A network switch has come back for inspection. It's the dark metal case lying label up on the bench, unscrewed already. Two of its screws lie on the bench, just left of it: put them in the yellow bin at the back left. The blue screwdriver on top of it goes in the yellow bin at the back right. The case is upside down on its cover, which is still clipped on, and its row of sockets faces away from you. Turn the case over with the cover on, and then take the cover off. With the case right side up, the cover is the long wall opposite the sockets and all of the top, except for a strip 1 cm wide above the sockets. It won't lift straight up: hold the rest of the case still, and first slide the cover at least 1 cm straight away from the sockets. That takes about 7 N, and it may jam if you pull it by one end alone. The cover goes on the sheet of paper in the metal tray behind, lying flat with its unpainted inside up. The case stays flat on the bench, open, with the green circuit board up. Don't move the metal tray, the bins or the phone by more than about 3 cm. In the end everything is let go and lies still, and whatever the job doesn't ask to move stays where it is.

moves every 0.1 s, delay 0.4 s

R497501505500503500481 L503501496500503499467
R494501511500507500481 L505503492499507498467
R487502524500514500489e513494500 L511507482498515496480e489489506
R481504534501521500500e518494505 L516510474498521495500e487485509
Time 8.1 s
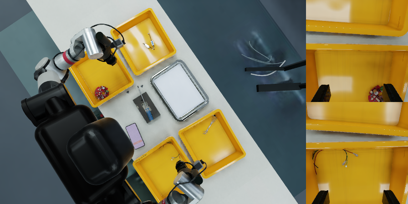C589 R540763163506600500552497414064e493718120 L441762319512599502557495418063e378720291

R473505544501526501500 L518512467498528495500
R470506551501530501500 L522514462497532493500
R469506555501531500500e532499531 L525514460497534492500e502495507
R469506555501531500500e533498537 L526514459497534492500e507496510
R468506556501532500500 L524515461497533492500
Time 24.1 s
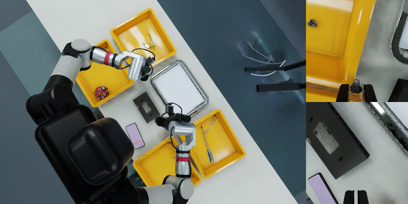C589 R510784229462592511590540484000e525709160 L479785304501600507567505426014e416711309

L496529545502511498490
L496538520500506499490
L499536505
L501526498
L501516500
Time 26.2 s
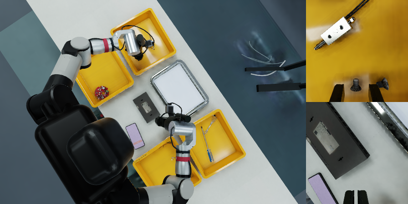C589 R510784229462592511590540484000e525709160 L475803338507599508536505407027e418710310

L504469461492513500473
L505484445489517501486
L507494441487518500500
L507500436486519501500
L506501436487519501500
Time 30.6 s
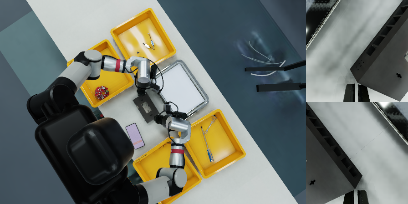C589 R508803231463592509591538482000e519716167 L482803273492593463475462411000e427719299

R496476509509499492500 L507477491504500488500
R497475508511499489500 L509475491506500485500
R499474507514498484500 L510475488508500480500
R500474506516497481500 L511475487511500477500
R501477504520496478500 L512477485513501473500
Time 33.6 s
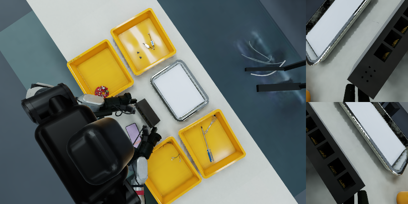C589 R501792217536564568590458491000e480720117 L472792258576563513481542411000e366725262

R496506509491493510500 L499506483489493510500
R495505509494494508500 L502503485491494506500
R495503509496495507500 L503502487492495504500
R493500508499496505500 L505500490494496501500
R493498509501497502500 L507498491497498499500
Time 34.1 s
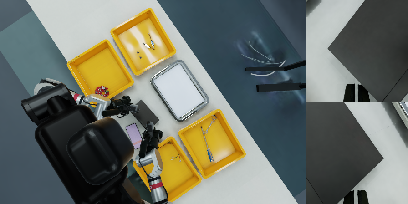C589 R499800215509587549598484510000e507715127 L465800252550586508486517402000e373728267

R494498506502498502500 L505498494498499498500
R496498505503499503500 L503498495498500498500
R498498503503499502500 L502499497498500498500
R501498501 L500499499
R503498499 L498499501
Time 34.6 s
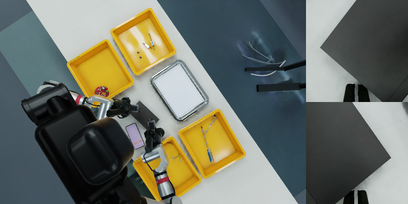C589 R500803216502591542598490516000e514713134 L463802250542590505492510401000e376730265

R506499496 L496500503
R505493496 L496493503
R503486498 L498485502
R495478507499508506500 L502475495489501500500
R490474512498515512500 L504469489478501501500
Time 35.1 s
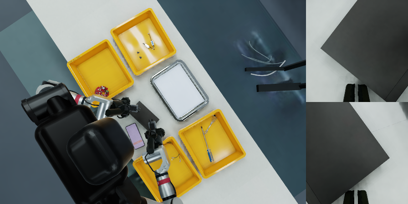C589 R501802215499589545598492517000e515712133 L463802249544590504492508401000e375730266

R481478520498521518500 L507473491474501501500
R476486524497526523500 L508480489472501502500
R474489525497528524500e483523510 L506488494480501502500
R476490524497529524500e479524508 L504492499488500500500
R476491521497526522500 L501497499494500500500
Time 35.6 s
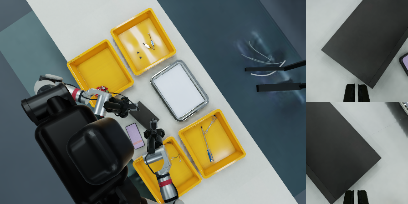C589 R498794217495590542600505501000e516710133 L463792245543589483492485401000e374727273

R480492519497522519500 L500500502
R486494513498515513500
R492497507499510508500
R496499503500505504500
hold
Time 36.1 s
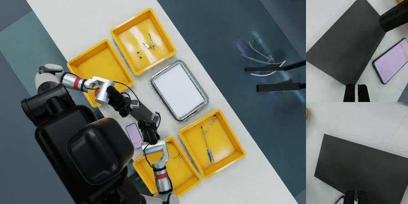C589 R486789229478587544578542455000e510719137 L465787242541582459491459409000e377724284

hold
hold
hold
R495506499500499500500 L500504497
R490512498 L500507494
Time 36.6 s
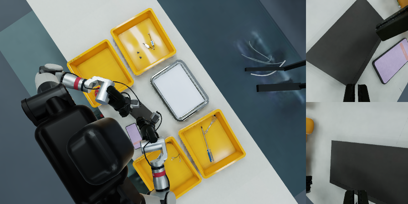C589 R482788231475585546567550445000e506722139 L465787242541582459491459409000e377725283

R485519497 L500513486500498500500
R483521497499498500500 L499517481
R488516497 L498516482
R495510499 L499512488
R499506500 L499508494
R499504500 L499506497
R500503498 L500504498
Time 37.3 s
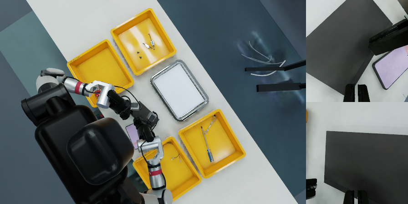C589 R478794231474585545568549446000e503725139 L465792238542582460493460409000e377727279

R500504497 L500503497
R500504496 L499502498
R500504496 L498503499
R500504495 L498502499
R501504495 L497502499
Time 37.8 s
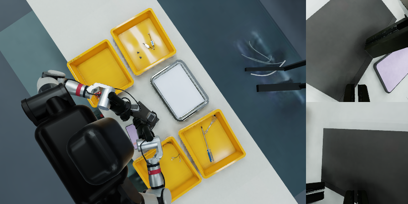C589 R476797231474585546569550447000e502726140 L465796236541582460493460409000e377728277

R501504495 L497502499
R501504495 L497502499
R501504495 L497502499
R501504495 L497502499
R501504495 L497502499
R501504495 L497502499
R501504495 L497502500
R501504495 L497502500
R501504495 L497502500
R501504495 L498502500
R501504495 L498502500
R501504495 L497502500
R502505495 L496503501
R503506493 L495504501
R504508492 L495504501
R506508492 L494505500
R507509491 L493506500
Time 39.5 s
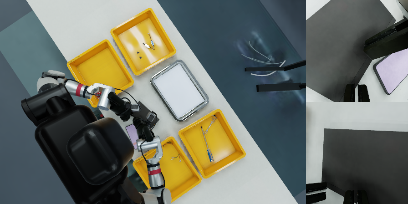C589 R476797231474585546569550447000e502726140 L465797236542581460492459409000e377728277

R508508492 L493506501
R510508494497500498500 L493506501
R510508495497500498500 L493506501
R510508495497500498500 L493506500
R509508495497501498500 L493506500
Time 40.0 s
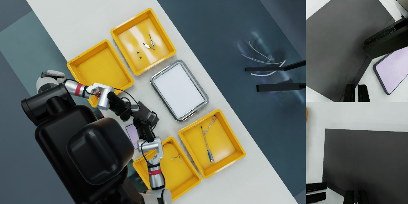C589 R476797231472584548568552448000e502725139 L465797236543581460492459409000e377728277

R507508494497501499500 L493506501
R506507496 L494505501
R506506498 L496504501
R507506499498500498500 L496503501
R508505500 L497503501
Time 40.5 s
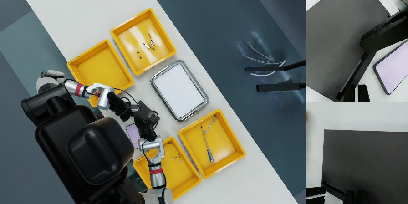C589 R478797232473584547568552448000e503725140 L465797236544581460492459409000e377727277

R508505500 L497503501
R508506500 L497503501
R508506500 L497503501
R509505499 L497503501
R507505497 L497503501
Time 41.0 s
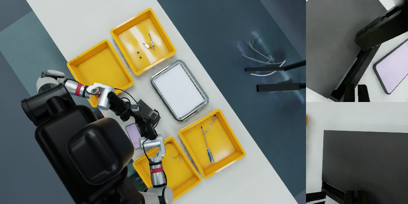C589 R479797234473584547568551448000e504725142 L465797236543581460492459409000e377728277

R505506496 L497503501
R504506495 L497503501
R504505495 L497503501
R504505495 L497503501
R504505495 L497503501
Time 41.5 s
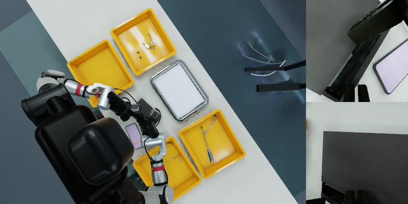C589 R481797236473584547568551448000e505725144 L465797236543581460492459409000e377727277

R504505495 L497503501
R504506495 L497503501
R504506495 L497503501
R504505495 L497503501
R504505494 L497503501
R504505494 L497503501
R504505494 L497503501
R502502497 L498499501
R501499499 L499495501
R505492495 L499486509502502499514
R509485492 L501478517503505496510
R521476485500501503530 L509488531507514490507
R529470479500503507530 L519499542511523485500
R543469476502507514522 L522505549514526484500
R545472476503510520500 L523505548513526483500
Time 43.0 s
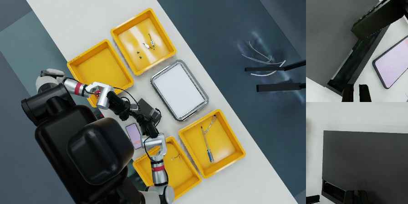C589 R482795235474585546568550447000e506724142 L463794238541582460490460409007e377726280

R536484483501508513500 L514502529507514490500
R535483483501508514500 L512501524506511493500
R540475478503510521500e498490486 L513502524507516490500
R547477476502512520500e497494489 L514501527507512492500e513492512
R537480480502510518500 L509501515504507495500
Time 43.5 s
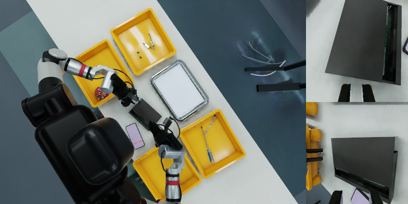C589 R498781225460576551550565443030e515711132 L471794258545579458448485416010e385717300

R526487487501506512500 L506498505502503497500
R517492491501504507500 L505497501
R507495497501501503500 L503497499
R502499500 L503498499e504497504
R500500501 L503498499e504497504
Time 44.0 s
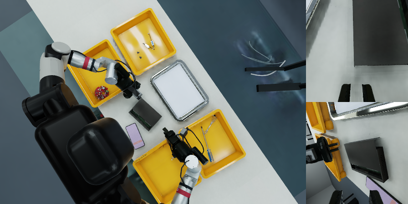C589 R514771216447559561519579441030e516707127 L475796268545578457432499427010e390713306

L503497499
L502498499
hold
hold
hold
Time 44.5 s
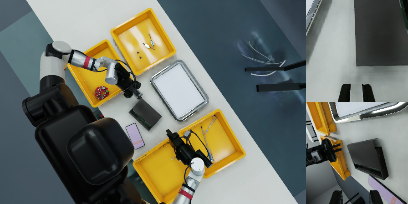C589 R518769214445555563513580442030e516707127 L475796268545578457431500427010e391712307

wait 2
L502506497
L504511494500499500500
L506514492
L508514492
L508510493
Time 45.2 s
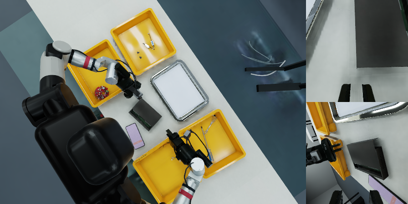C589 R518769214445555563513580442030e516707128 L476796268546578457432500427010e392712306

L507507494e510503500
L505506495e510501502
L504505496
L502503498500500500490
L502501499500500500490
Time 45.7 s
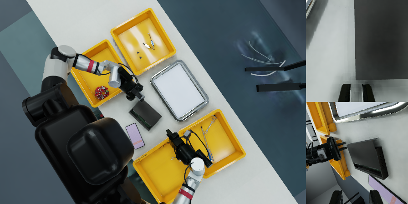C589 R518769214445555563513580442030e516707128 L479801264546578457432500426010e395717303

hold
hold
hold
hold
hold
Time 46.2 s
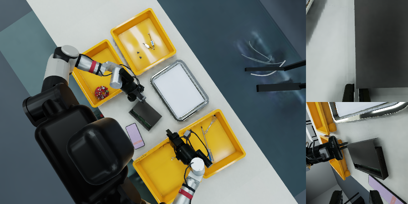C589 R518769214445555563513580442030e516707128 L480803263546578457432500426002e398717304

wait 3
R500499502500501501500 L500494501
R500498504500501502500 L501488502
R500496507501502505500 L504473504499499499499
R501495509501503507500 L505461505
R503494509501505509500 L506454501489492506499
R505493509502505511500 L505453495479485513499
R508492508502506512500 L506457493476481515499
R510490508502507513500 L504464493476481516499
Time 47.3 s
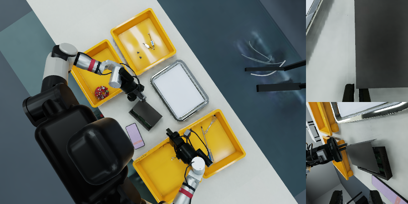C589 R518768215444553564509581442030e516707129 L481798263546578457433499426002e397715305

R510490507502507514500 L504468492475481516499
R510490507502507514500 L505467492475481515499
R510490510502507515500 L503468492475481516499
R509490511503507515500 L502468492475480516499e490501497
R506490515503506514500 L503468492475480516499e488502495
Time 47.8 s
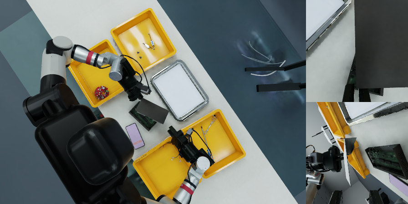C589 R521764219441537572484582445030e516711134 L482775260541570441463454419002e396708311

R504492516502506513500 L503468491474481516499
R501493520502506512500 L503468491475481515499
R499495521502506512500 L503468492475480515499
R497496523502505510500 L502468492475480516499
R495498523501504508500 L502469492475481516499
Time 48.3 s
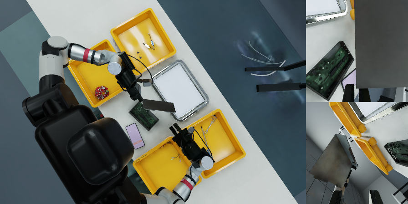C589 R525760224442520579459577450030e516715140 L484761257546554430506419441002e393708310

R492499523501502505500 L502469492475481516499
R490501522501502504500 L502469492475481516499
R490502519 L502472492478483514499e488490500
R490503516 L501476493481485512499e491489502
R494502511 L501483496488490508499
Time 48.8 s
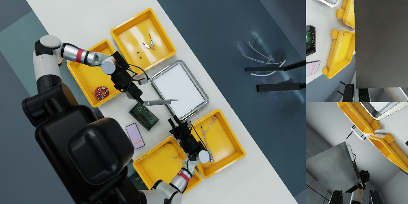C589 R523757236447507585441568457030e514720147 L485743251560535428549413499002e386704310

R496500506 L499489497492495505499
R499500502 L500494498497498502499
L500497500
hold
hold
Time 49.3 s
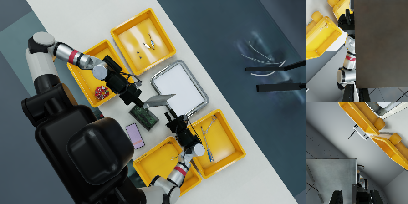C589 R519758244448505585438567459030e512722151 L486732248571526435562432540002e382699311

hold
hold
hold
hold
hold
hold
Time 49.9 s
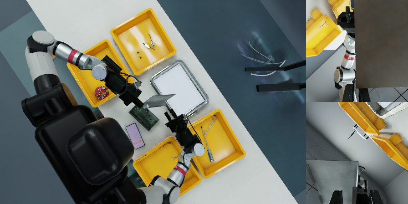C589 R519758244448505585438567459030e512722152 L486731248571526435562433541002e382697312

hold
R496501506
R493501511
R489500517
R489499520
R490499517
R493499512
R497499506500499499470
R499498502500499499470
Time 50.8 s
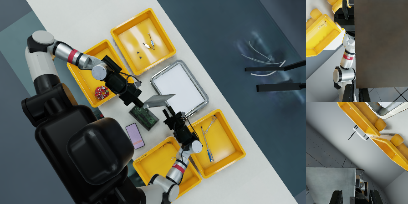C589 R516759249449505586438567459030e511723153 L486731248572526435562433541002e382697312

R500498501500500500483
hold
hold
hold
hold
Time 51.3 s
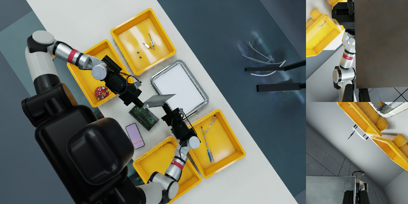C589 R513759253448505585438567458002e510724156 L486731248572526435562433541002e382697312

hold
hold
hold
L500501500500500500515
L500501500500500500515
L500500500499500500511
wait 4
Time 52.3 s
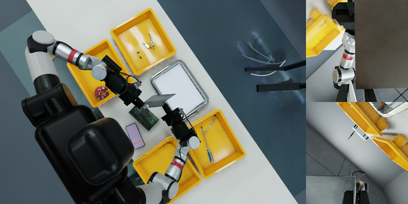C589 R513759253448505585438567458002e510724156 L486731248571526435562433541015e382697312

L495499504
L491497508
L479493518
L469489526
R503503500497501500498 L463500538507504502500
R505506499493503500498 L462511545513508503500
R510513498484507499498 L468526550520513504500
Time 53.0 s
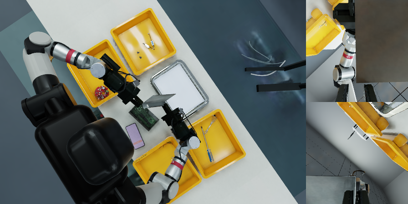C589 R513759253448505585438567458002e510724155 L483730251571525435562433542015e378696310

R513519497477510499498 L473535549525517506500
R517522496471512498498 L479533544525517505500
R519525496468513498498 L481529537521515504500e512493510
R518522497470512497498 L487521525514510503500e507499505
R512513499481507497498 L496508511506504501500
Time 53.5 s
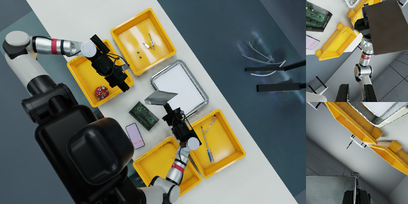C589 R516762253453516587435561454002e512722152 L467733269562539432568430522015e367687307

R510511499483506497498 L496505506504503501500
R510511499485506499498e515482514 L496504505503503501500
R513511500483506498498e514481522 L499502503
R511512499484507499498
R515514500479508497498
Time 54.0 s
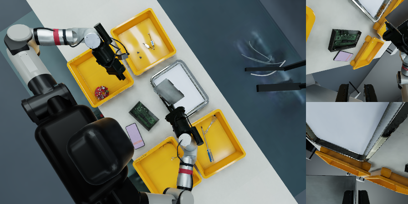C589 R525775251473561574423533445002e526706148 L459746285545563436573433485015e372682312

R519522497471512498498
R521522501469512497498
R515527502477508498498
R510531502485505499498
R504528500493503500498e484520522
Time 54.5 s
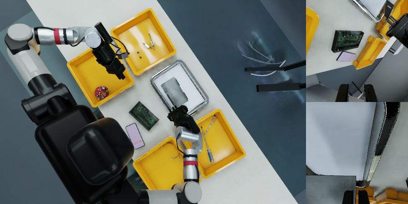C589 R532783249483585550414512450002e532698161 L459747286543564437573434482015e373682313

R501520503e487517510
R499515501
R499510501
R499504502
R499502502
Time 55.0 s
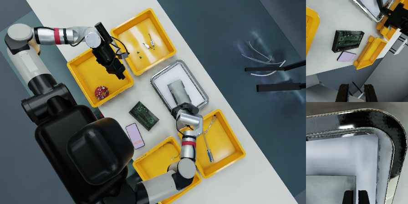C589 R538797248489597524409500459002e528701181 L459747286543564437573434482015e373682313

R499500502
R499500502
hold
hold
hold
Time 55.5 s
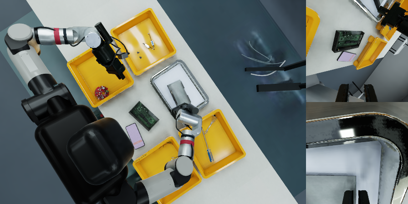C589 R538800248489597524409500459002e525704182 L459747286543564437573434482015e373682313

R499500501500500500518
R500500500500500499518
R500500500500500499514
hold
hold
hold
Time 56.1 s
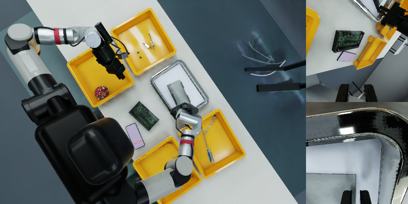C589 R538800249489596524409500459011e525704182 L459747286543564437573434482015e373682313

hold
R501494499
R501489498
R503477493
R503469488
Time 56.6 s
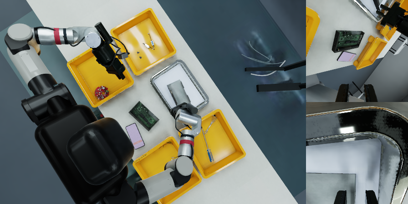C589 R538800249490597524409500459019e526703181 L459747286543564437573434482015e373682313

R503464475
R500464464
R499464456
R497463453
R498467458e502478453
